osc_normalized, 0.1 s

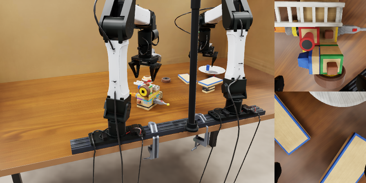R 360 -327 125, 15 -18 -97, -68 -73 3, 95. L 209 67 150, -2 0 -100, -80 -59 2, 82. Camera -722 420 517, 87 -30 -40, -33 -95 -1

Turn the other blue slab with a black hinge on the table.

[-0.029, -0.042, -0.027, 0.057, 0.046, -0.067, -1.00, 0.000, 0.000, 0.000, 0.000, 0.000, 0.000, -0.75]
